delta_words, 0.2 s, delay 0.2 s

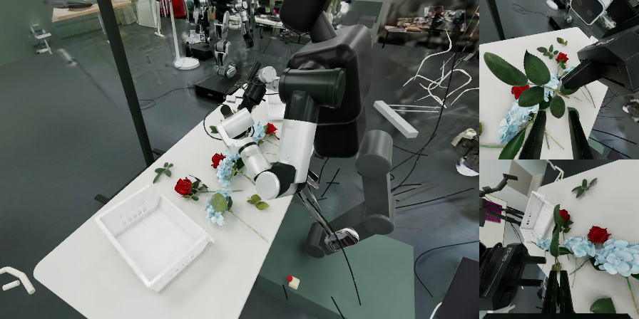R -6 607 951, -48 66 -57, 3 66 75, 2. L -9 614 886, 4 64 76, 88 -38 27, 31. Camera 880, 0 66 75, 100 1 0

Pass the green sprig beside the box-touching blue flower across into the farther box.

R right 0 tipaway 0 close 2 L left 2 up 25 near 23 tipleft 1 open 1
